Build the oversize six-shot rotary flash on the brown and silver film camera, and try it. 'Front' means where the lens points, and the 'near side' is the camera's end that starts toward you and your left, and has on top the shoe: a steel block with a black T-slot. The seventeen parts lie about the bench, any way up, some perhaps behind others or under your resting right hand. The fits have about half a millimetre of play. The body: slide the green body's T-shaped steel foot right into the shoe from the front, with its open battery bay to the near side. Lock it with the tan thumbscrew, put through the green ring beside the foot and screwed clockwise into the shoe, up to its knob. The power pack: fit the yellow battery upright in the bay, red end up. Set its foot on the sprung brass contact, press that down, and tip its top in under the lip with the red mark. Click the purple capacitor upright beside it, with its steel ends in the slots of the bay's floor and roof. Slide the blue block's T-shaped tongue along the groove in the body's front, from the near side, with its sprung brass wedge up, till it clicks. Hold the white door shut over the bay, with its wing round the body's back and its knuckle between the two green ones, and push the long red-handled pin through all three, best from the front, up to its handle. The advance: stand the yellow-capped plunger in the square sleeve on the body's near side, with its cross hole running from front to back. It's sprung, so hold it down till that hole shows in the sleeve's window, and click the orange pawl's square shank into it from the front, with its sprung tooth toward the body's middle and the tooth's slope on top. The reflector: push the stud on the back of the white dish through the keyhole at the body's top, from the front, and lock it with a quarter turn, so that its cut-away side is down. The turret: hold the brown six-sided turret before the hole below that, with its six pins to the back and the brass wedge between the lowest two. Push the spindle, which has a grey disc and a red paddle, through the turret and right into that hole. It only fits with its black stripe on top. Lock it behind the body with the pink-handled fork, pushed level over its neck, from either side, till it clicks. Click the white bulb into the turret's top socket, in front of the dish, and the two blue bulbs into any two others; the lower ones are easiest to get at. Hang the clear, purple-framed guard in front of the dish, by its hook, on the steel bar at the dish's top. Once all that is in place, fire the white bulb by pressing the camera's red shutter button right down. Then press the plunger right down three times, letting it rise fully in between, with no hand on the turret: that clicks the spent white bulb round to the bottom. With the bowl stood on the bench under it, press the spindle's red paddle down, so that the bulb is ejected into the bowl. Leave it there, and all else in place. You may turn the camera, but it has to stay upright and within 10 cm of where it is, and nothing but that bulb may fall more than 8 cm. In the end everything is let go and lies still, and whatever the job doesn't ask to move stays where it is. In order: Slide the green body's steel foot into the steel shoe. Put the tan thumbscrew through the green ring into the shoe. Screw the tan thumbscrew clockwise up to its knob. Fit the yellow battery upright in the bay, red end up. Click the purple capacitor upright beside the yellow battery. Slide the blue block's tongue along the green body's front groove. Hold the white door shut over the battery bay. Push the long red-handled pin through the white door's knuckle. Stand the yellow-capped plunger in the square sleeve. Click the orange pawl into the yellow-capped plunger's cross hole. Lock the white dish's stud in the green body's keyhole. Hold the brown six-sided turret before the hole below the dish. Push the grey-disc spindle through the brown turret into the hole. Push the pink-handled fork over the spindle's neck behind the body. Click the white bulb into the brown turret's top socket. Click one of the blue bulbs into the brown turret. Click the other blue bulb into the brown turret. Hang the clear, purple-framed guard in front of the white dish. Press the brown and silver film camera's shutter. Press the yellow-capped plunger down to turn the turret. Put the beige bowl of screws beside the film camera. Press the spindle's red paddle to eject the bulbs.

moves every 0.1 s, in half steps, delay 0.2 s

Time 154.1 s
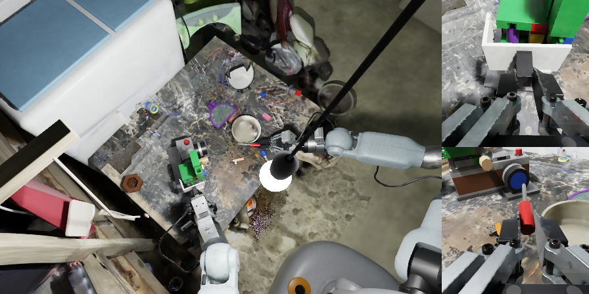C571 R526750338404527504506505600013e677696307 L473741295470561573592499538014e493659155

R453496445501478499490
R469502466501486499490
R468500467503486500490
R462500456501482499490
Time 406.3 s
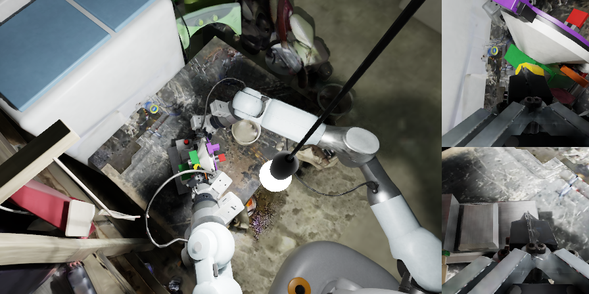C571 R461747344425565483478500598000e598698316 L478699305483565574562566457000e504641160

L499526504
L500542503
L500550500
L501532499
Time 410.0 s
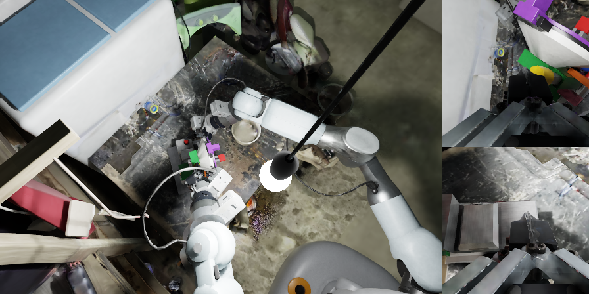C571 R461747344425565483478500598000e601696317 L478694306483564575562566458000e506639160

R574438503505502494528
R594420508507502493524
R592428504508502491509
R582450503507502490500
R571462506505502491500e560458504
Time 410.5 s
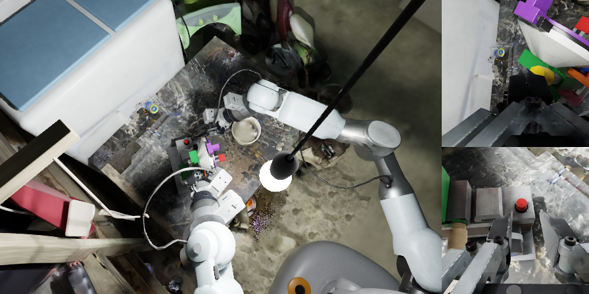C571 R478734347429569488481497598027e614691320 L478694306483564575562566458000e506639160

R565470506505502491500e552446500
R546482507505502494500
R546488513504504493500
R560494515504504490500
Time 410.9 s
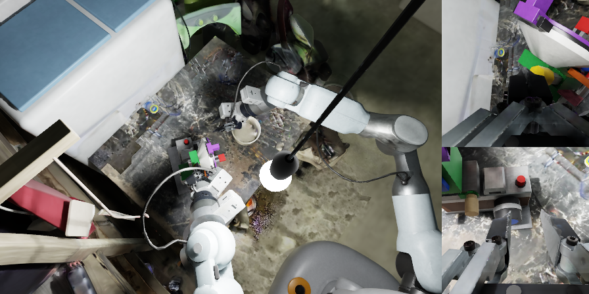C571 R491727349432573492483495598027e626681320 L478694306483564575562566458000e506639160

R573488527505506489500
R550494517501504493500
R546506518501504493500
R556518525501506490500
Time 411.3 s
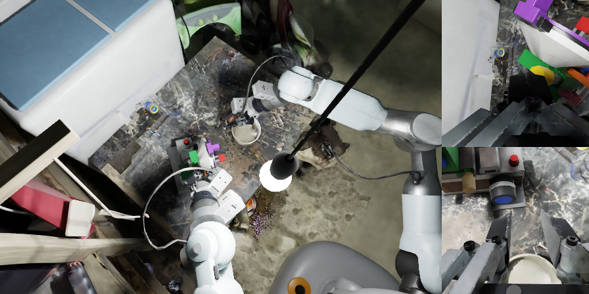C571 R501725353436577496486494599027e632675319 L478694306483564575562566458000e506639160

R566518535502508489500
R545512523503504491500
R537524521501504493500
R541538530500506492500
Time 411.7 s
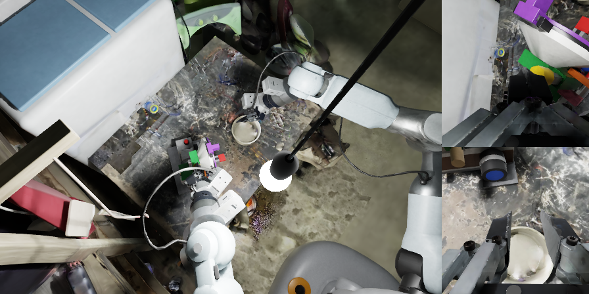C571 R511728358441580499489493599027e637671318 L478694306483564575562566458000e506639160

R551548539498508490500e510490495
R535534527498506493500e503480494
R528536532501504493500
R525544535500504494500
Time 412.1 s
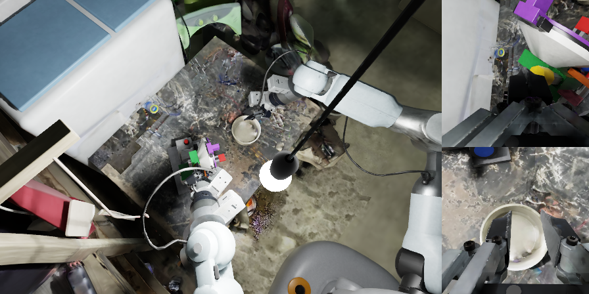C571 R520736364445584501493495600027e639670318 L478694306483564575562566458000e506639160

R532558539498508493500
R528546529498506493500
R516538521500504494500e484490499
R509534520e480486498
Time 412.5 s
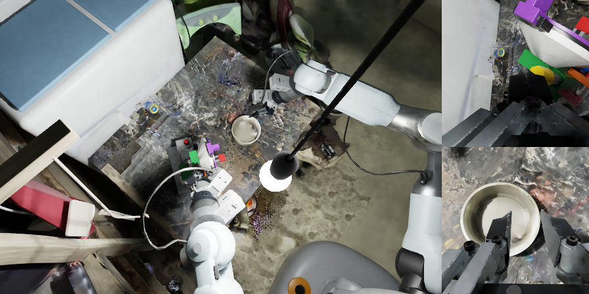C571 R524744370448586502496495600027e638670318 L478694306483564575562566458000e506639160

R513534521500502494500
R511526521
R506524514
R506522508499502499500
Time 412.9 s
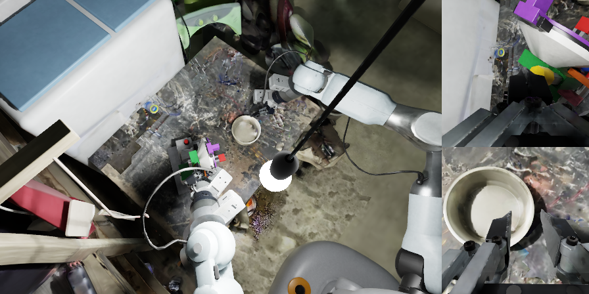C571 R525749373450587502497496600027e635669318 L478694306483564575562566458000e506639160

R504518507e486490498
R505516510500502497500e483484498
R507514512
R505512510
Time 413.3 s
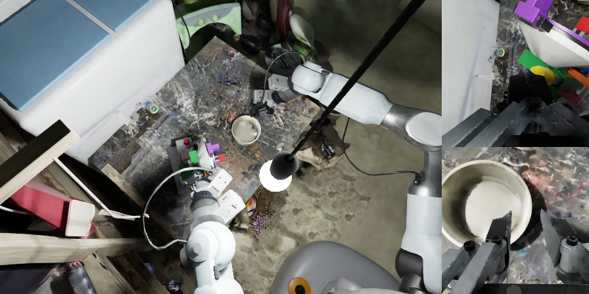C571 R526753375451587502498497600027e633669318 L478694306483564575562566458000e506639160

R503512506
R503508503
R501504501e491490497
Re491490497
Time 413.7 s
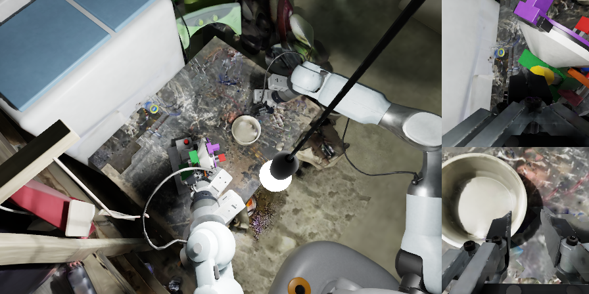C571 R527754376451587502498496600027e632668318 L478694306483564575562566458000e506639160

R503502503
hold
hold
hold
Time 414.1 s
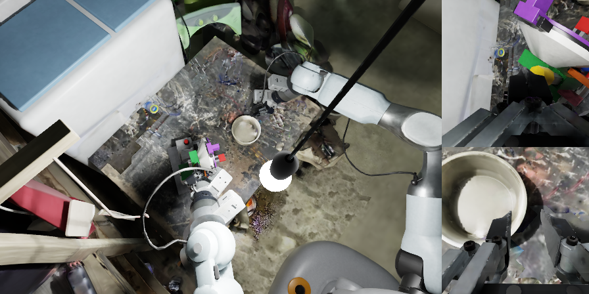C571 R527755376451587502498497600027e630668318 L478694306483564575562566458000e506639160

R487518499
R476538497499502499500
R472554495
R473552499
R484532502
R493518499
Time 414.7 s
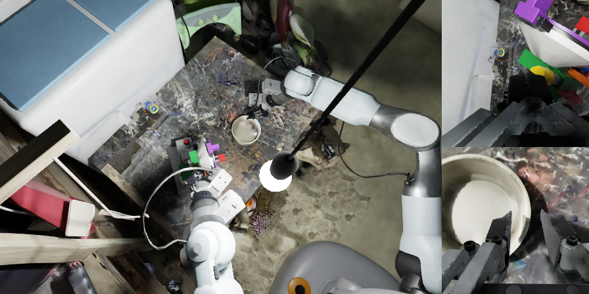C571 R521763376452588502499497600027e626670318 L478694306483564575562566458000e506639160

R494510500
R496508499e487492496
R499504499e490490496
R503502503501500499473
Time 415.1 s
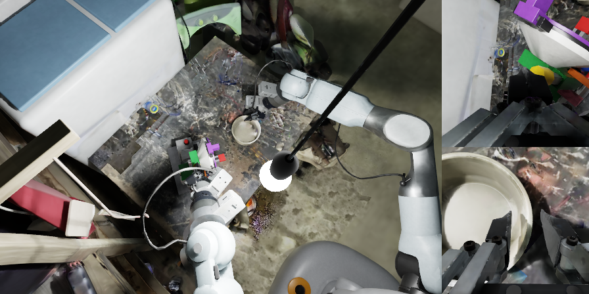C571 R520765375451587502499498600027e623671318 L478694306483564575562566458000e506639160

R501500501500500500473
R500500500500500500481
R500502500500500500495
R500502500500500500495
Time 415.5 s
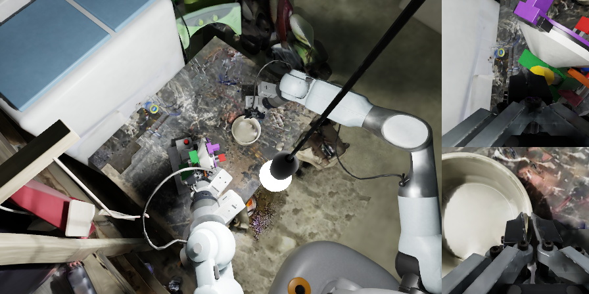C571 R520765376452588502499497600006e622670318 L478694306483564575562566458000e506639160

R500502500500500500495
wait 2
R500488500
R500476500
R500456500
R499444501
R496460499
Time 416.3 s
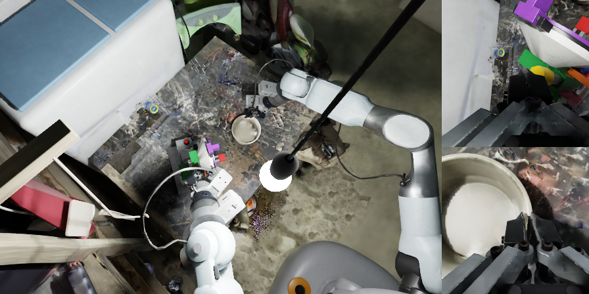C571 R521762376452588502499497600005e622669318 L478694306483564575562566458000e506639160

R494480500
R500494500
R500494500
R499494499
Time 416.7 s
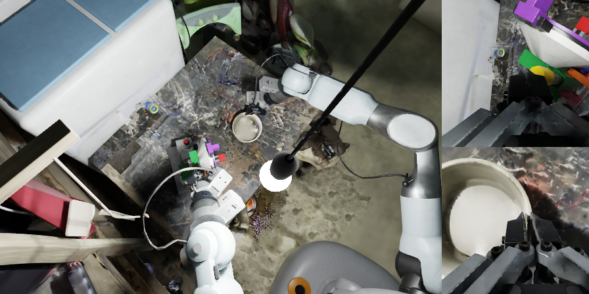C571 R521758376452588502499497600005e623667317 L478694306483564575562566458000e506639160

R499494499
R499494499
R499494499
R499494499
R499496499
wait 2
R488492475500498500496
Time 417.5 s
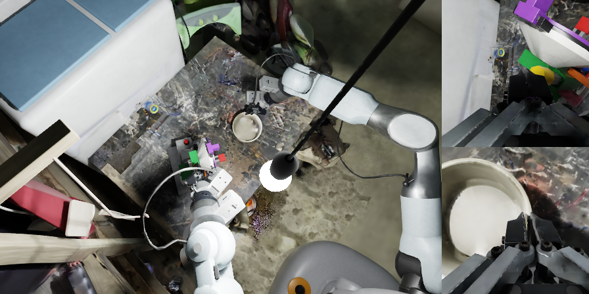C571 R520757376452588502499497600005e623666317 L478694306483564575562566458000e506639160

R479486453500496500496
R468490432499494501496
R467500427497494503496
R472508430496494502496
R474508432497494500496e493482493
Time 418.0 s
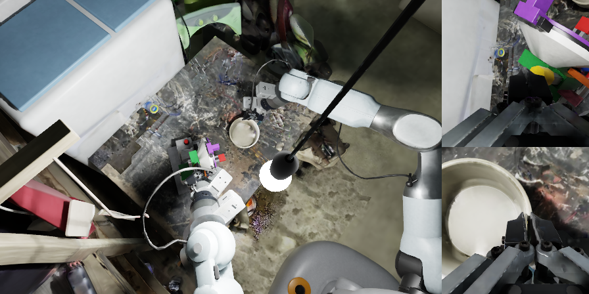C571 R515756365451587501497497600005e624664316 L478694306483564575562566458000e506639160

R471506432499494501496e488478492
R472508430500492500496
R472510430499492499496
R471510429497494500496
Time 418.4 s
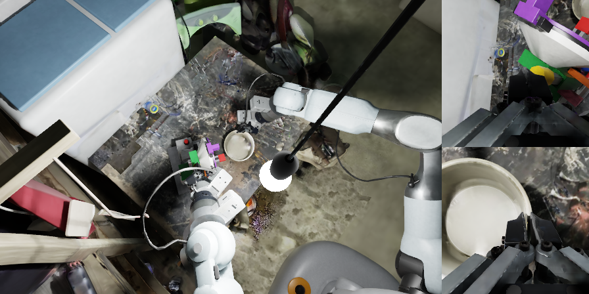C571 R510757352451587498493499600005e624662315 L478694306483564575562566458000e506639160

R476504450
R482508458499496499496e477478489
R479510461e470474485
R472510460500496500496
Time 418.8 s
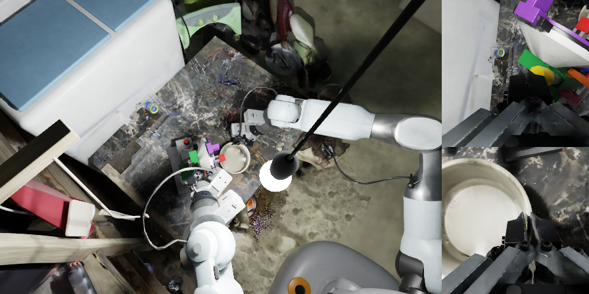C571 R505758342451587495491500600005e621660314 L478694306483564575562566458000e506639160

R471510467
R467512477
R464512483e453488486
R467510491e453484483
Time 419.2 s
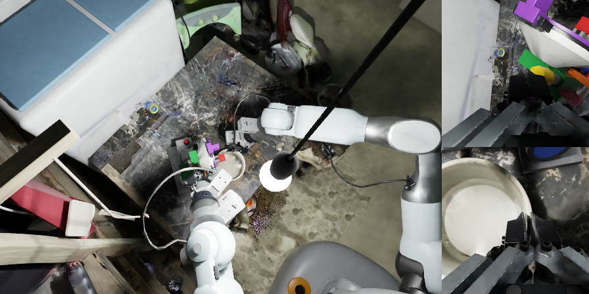C571 R498760334451587494489501599005e614657312 L478694306483564575562566458000e506639160

R483506503
R487506505
R487510502
R484510499e471490487
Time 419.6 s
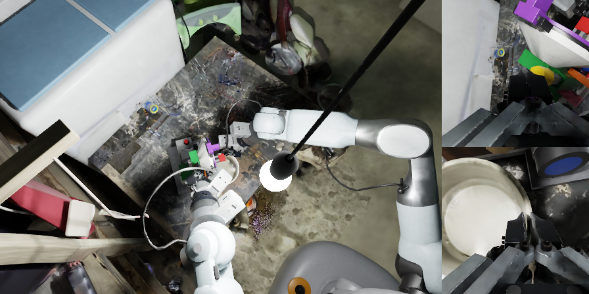C571 R495761333451587494489501599005e608655310 L478694306483564575562566458000e506639160

R484508499e470488485
R487506502
R486506503
R487506502
